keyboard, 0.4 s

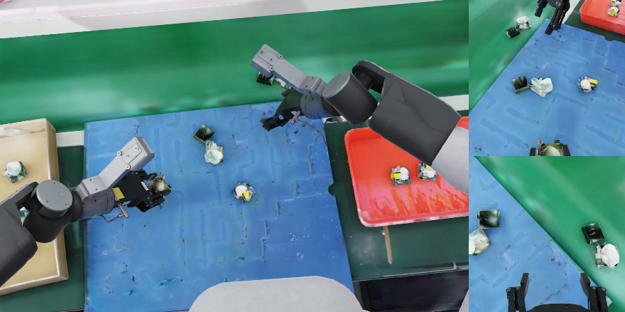R 89 1003 430, -39 88 29, 60 0 80, 70. L -157 1003 262, 54 76 36, 56 -1 -83, 37. Camera 1085, 0 95 31, 100 0 0

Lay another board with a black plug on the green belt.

R> a11 s39 k1 l2 L> d1 w56 q3 x37
